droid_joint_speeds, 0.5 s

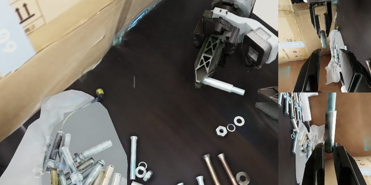R joints 6 -21 0 -13 -65 -25 -7, 271 -131 101, 90 44 -1, 8 -13 99, 10. L joints -41 55 -64 -27 49 2 -3, 230 -48 108, 40 -89 -23, -1 25 -97, 25. Camera 503 12 562, -29 -35 -89, -77 64 0

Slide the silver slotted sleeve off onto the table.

[0.00, 0.00, 0.00, 0.00, 0.00, 0.00, 0.00, 1.00, -0.09, -0.24, -0.04, 0.23, 0.93, -0.01, 0.01, 0.69]
